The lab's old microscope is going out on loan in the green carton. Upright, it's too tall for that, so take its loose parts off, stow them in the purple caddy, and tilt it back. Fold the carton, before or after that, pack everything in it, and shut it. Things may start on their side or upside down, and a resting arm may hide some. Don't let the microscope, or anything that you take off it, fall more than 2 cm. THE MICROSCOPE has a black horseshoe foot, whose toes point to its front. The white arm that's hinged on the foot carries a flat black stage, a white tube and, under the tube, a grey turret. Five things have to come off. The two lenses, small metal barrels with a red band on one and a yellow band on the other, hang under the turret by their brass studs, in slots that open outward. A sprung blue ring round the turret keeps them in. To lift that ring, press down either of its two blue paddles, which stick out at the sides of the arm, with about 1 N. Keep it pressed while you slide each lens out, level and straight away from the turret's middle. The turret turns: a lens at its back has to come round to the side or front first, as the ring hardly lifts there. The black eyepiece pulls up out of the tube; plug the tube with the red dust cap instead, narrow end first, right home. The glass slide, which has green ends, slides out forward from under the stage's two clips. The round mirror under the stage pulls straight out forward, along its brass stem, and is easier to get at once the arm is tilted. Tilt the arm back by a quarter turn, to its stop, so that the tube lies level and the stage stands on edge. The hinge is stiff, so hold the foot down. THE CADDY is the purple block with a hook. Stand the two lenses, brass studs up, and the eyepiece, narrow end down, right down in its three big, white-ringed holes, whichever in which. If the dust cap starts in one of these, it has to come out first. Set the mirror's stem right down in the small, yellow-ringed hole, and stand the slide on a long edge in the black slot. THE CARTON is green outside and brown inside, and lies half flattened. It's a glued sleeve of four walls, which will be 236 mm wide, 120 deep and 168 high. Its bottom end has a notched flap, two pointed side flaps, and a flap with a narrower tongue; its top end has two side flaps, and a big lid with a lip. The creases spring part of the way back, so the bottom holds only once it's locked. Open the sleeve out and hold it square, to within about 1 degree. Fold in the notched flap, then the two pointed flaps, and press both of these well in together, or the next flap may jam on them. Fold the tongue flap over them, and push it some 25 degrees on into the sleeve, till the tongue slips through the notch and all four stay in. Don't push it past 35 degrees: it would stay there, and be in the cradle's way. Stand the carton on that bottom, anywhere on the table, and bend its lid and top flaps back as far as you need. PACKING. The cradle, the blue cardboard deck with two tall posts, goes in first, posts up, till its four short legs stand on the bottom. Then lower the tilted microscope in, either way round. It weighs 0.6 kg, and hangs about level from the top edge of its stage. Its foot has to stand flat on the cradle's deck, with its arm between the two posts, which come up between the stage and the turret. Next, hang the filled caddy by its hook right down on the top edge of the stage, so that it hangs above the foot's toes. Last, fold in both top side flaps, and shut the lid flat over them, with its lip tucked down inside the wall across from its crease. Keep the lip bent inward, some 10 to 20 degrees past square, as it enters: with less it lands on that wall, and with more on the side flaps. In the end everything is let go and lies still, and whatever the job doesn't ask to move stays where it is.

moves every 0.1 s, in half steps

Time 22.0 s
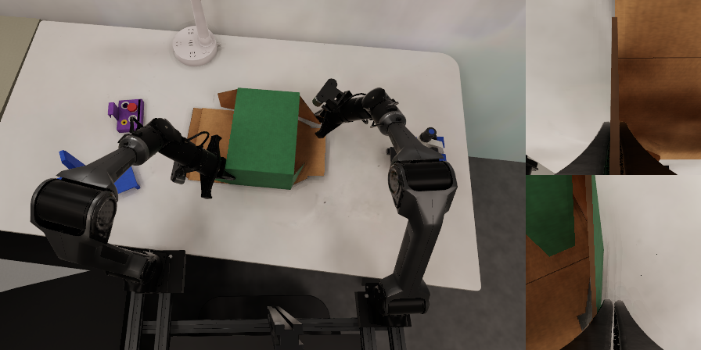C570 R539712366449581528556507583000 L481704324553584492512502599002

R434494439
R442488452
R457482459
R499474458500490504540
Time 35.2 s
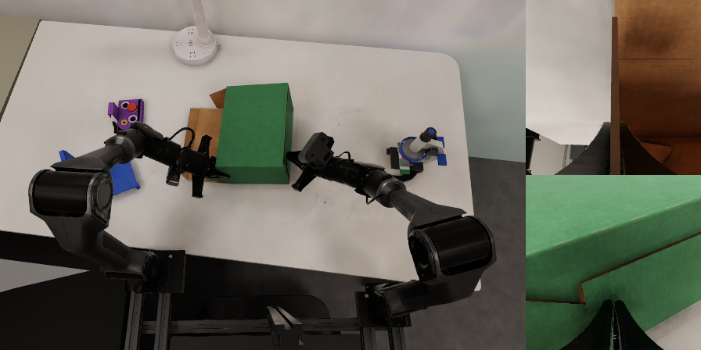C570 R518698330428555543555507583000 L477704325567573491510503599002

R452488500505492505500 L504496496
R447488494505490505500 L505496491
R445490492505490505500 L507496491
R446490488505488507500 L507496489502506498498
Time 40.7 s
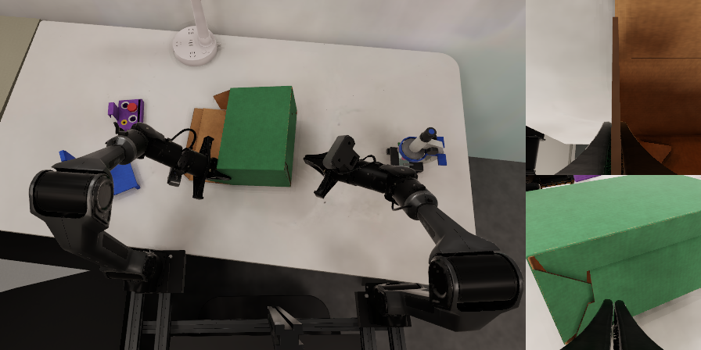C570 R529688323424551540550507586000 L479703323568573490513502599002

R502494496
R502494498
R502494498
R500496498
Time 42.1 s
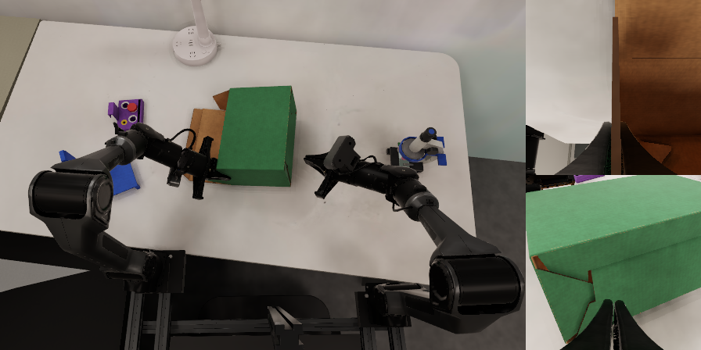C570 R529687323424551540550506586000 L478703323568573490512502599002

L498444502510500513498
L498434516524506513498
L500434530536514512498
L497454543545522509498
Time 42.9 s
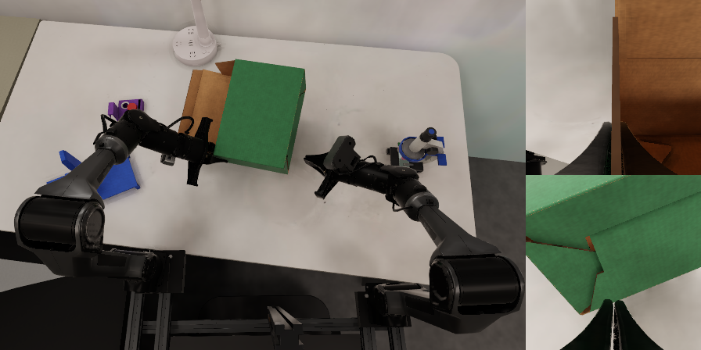C570 R529687323424551540550506586000 L477691332562578507525472593002

L488488568553526508498
L488486570553526508498
L488484570554524510498
L488482570554524510498
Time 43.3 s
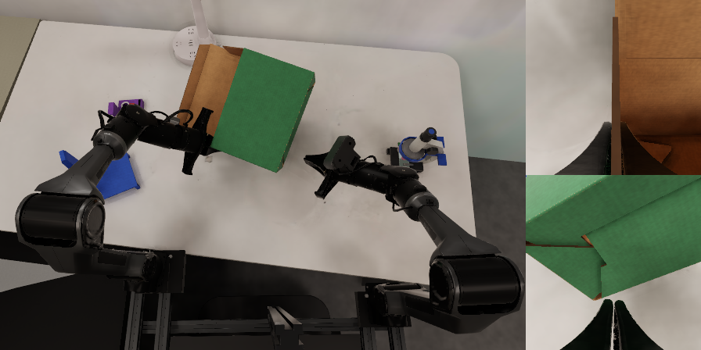C570 R529687323424551540550506586000 L476689339561577518538452579002

L486480570552524512498
L486480570552524512498
L486480570552522514498
L484478568552522516498
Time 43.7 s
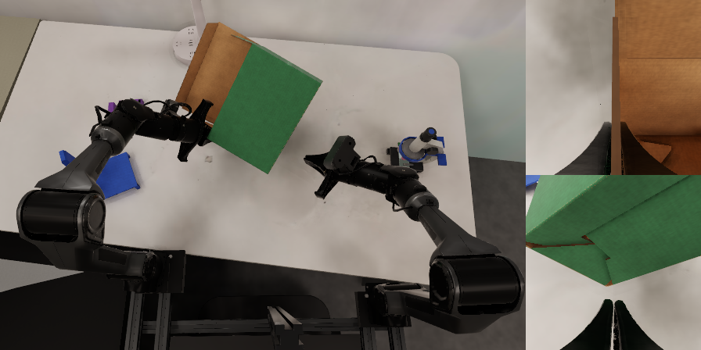C570 R529687323424551540550506586000 L474688345561575526549439562002

L484478566550522516498
L482476567550522518498
L480476567550522518498
L480474567549522520498
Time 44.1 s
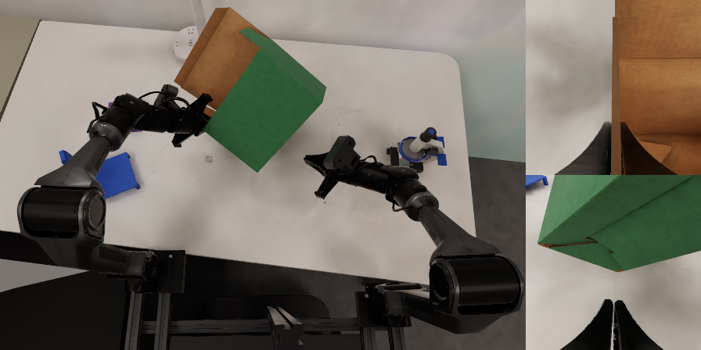C570 R529687323424551540550506586000 L471685353558572537562431537002

L479474565549522520498
L478474565549520522498
L477474563547520525498
L475472563547520525498
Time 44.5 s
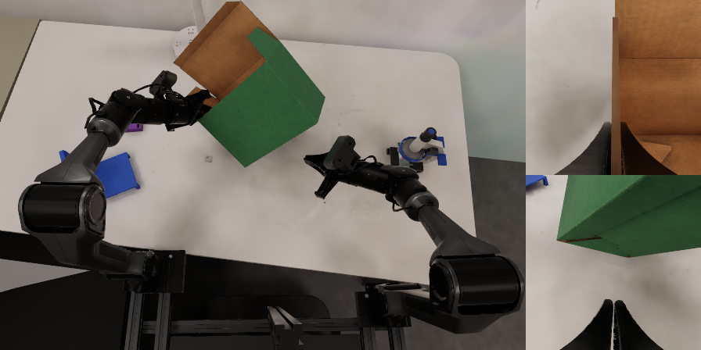C570 R529687323424551540550506586000 L468683360556569546572432513002

L473472562545520525498
L473472560545520527498
L473472560546518529498
L471472560544518529498
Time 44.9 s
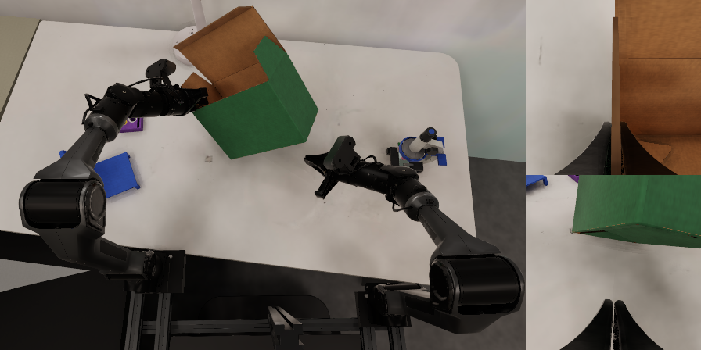C570 R529687323424551540550506586000 L465682366553565554581442490002

L469470560544518531498
L469470558542516531498
L468470556542516531498
R499490528506508497500 L470470552538514530498
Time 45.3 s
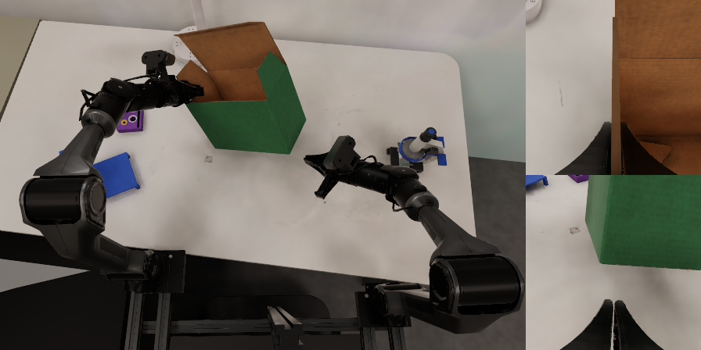C570 R529687323424551540550506586000 L460680372550562561586459471002

R499478559511516495500 L471472548533512526498
R500470583517522490500 L475474543529510525498
R500478568513520492500 L482478534522504518498
R500478568511522493500 L482478534522504518498
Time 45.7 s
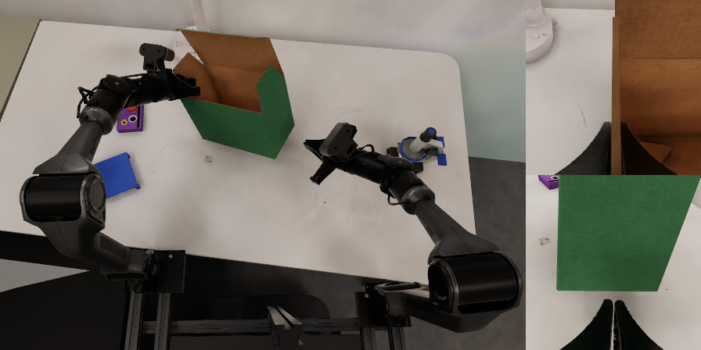C570 R528683332430550551558498582000 L457678376547560565588473461002

R499472573511524493500 L478476537522506519498
R498464585513528492500 L474474539527508523498
R499476563509522495500 L480476535520504516498
R499472561508524497500 L478478535522504518498
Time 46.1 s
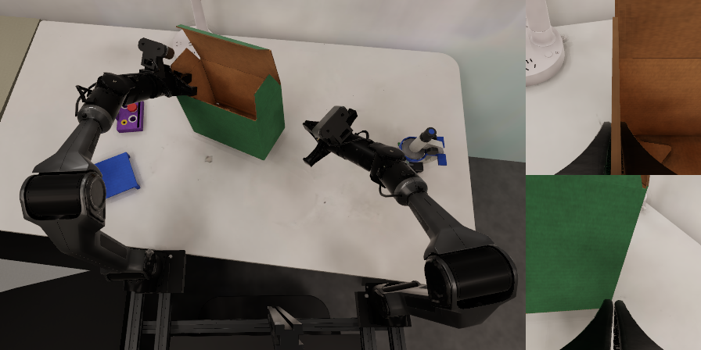C570 R527678342437549561566491575000 L455678379545558567588484455002

R496466565508526497500 L478480537522504519498
R493458573510530497500 L474480537525506525498
R491450574508534499500 L480496533520504520498
R488448570506538501500 L485510526516500512498
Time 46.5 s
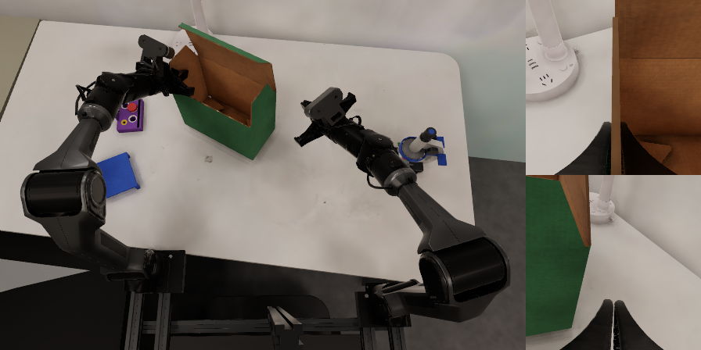C570 R525670353449545573577486563000 L452678382543556571586498449002

R491454557504534502500 L488516522511498505498
R484452548498538504500 L492520515506498503498
R477448543495542505500 L493518511
R465450528487546508500 L495510511
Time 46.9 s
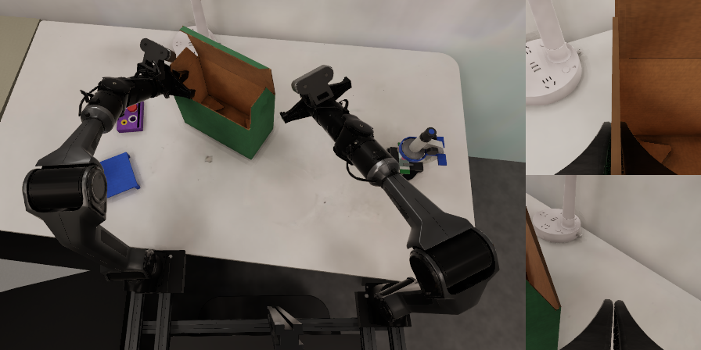C570 R520661361464543583589488545000 L451681383543554572586500449002

R459456509481544510500 L495506509
R452474484471538511500 L493506509
R452488467469532510500 L495504507
R462500466472524505500 L495504507
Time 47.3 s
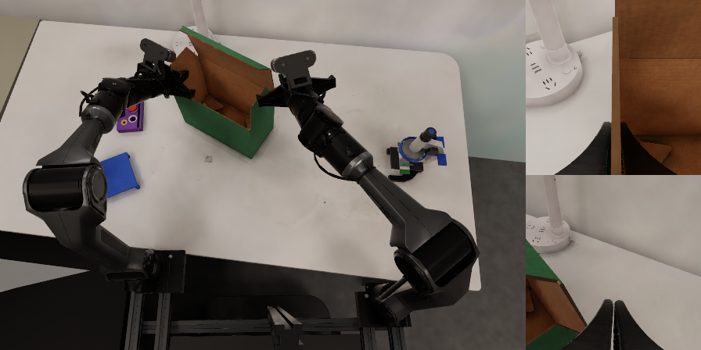C570 R510654359477551583596499527000 L451681384543554573586501449002

R470508467476516503500 L495506507
R474510469480510502500 L493504507
R476510471482508502500 L495504507
R479510474484506500500 L495506507
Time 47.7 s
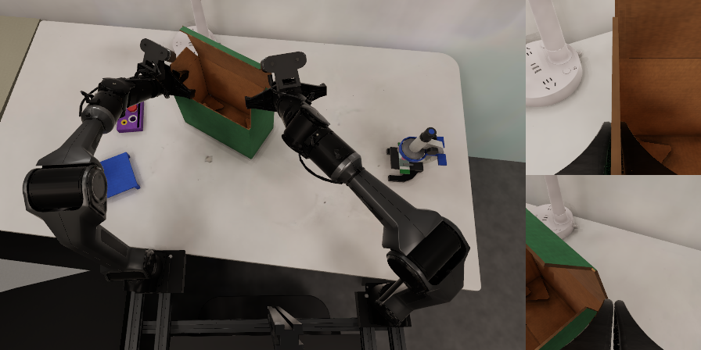C570 R506653355481559579598504521000 L451681384543554573586501449002

R481508478486504500500 L495504507
R484508482488502499500 L495504507
R486508484490502497500 L495504507
R484508484492502497500 L495504507
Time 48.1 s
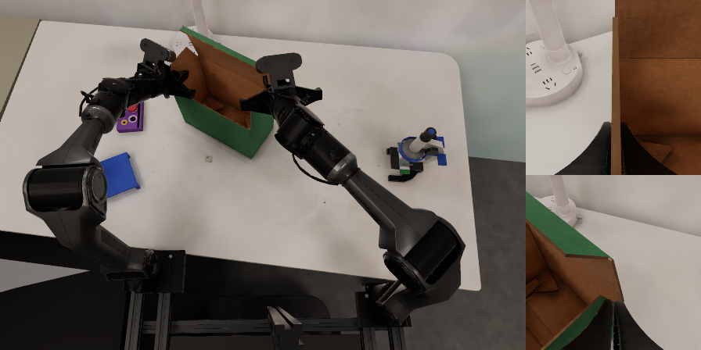C570 R504653352482562576598506519000 L451681384543554573586501449002

R484508484492502497500 L495504507
R486508488492502499500 L493504507
R491508491494502499500 L495504507
R493508495 L495504507
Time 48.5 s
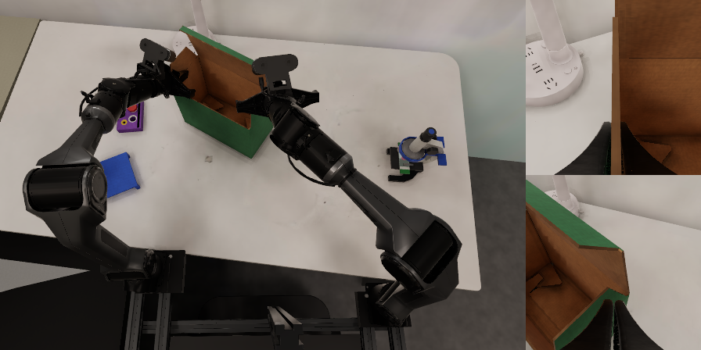C570 R503653350482564575598506518000 L451681384542554573586501450002

R496506496 L497504506
R496506498 L496504504
R496506498 L495504505
R496506498 L495504505
R496506498 L496504504
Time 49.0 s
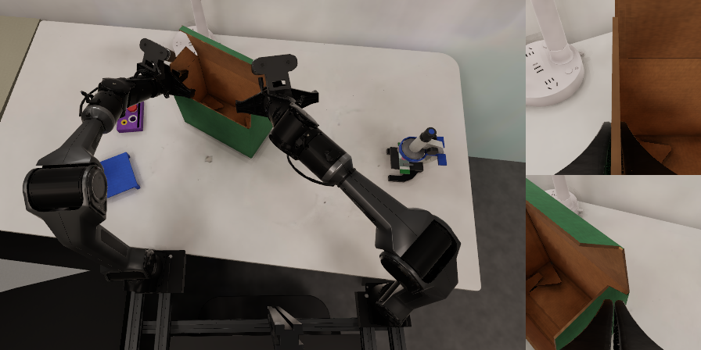C570 R503653350483565574598506517000 L451681384542554573586501450002

R496506498 L496504504
R498504498 L496504504
L496504504
L496504504
L496504504
L496504504
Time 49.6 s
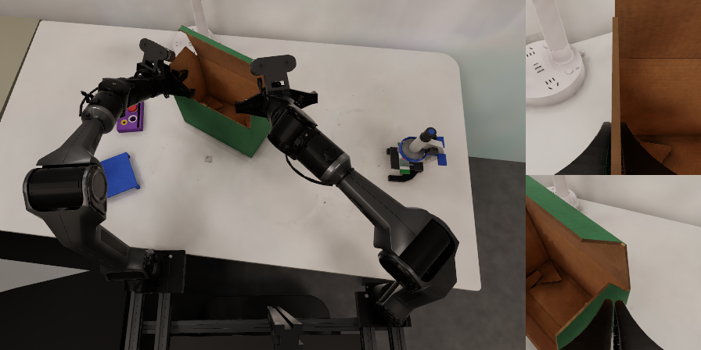C570 R502654350483565574598506517000 L451681384542554573587501450002

L498504504
L498504502
L498502502
L498502502
L498504502
L498504502
L498502502
hold
L498502502
L498502502
hold
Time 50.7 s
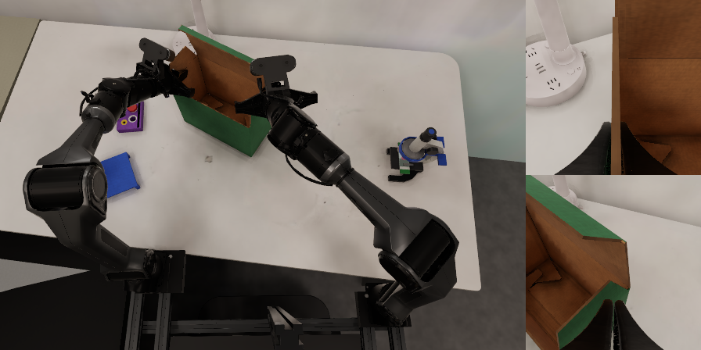C570 R502654350483565574598506517000 L451681384541553574587501451002

hold
hold
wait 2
R484514520 L500498496
R470528540502502500500 L501494494504500500498
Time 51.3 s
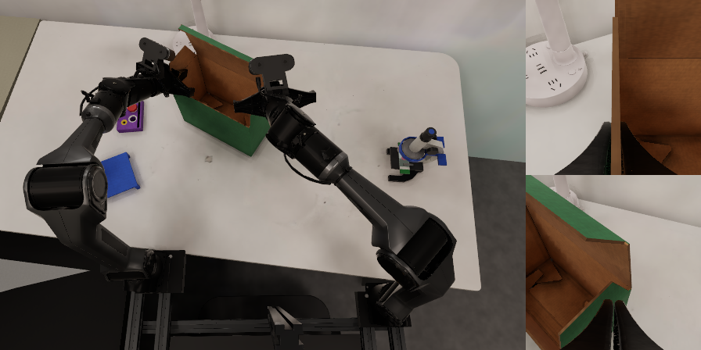C570 R501655352483565574598506517000 L450681385541553574587501451002

R464540555 L501494494
R461542561502504500500 L501496494
R479522561 L501494494
R501502562506504503500 L501494494
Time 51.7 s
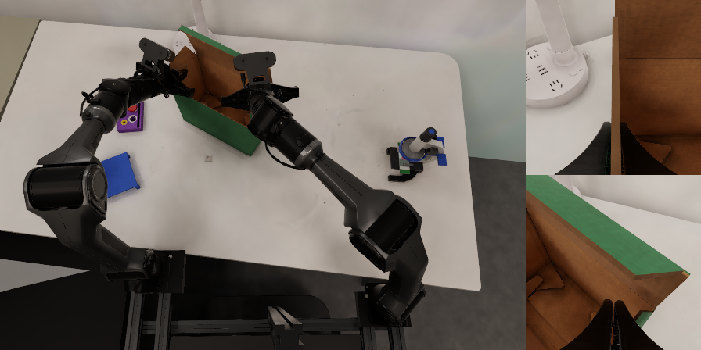C570 R495662360485567573599505516000 L450681385541553574587502450002

R523486560506502501500 L501494494
R529480557 L501496494
R531484555 L501494494
R530490553 L501494494
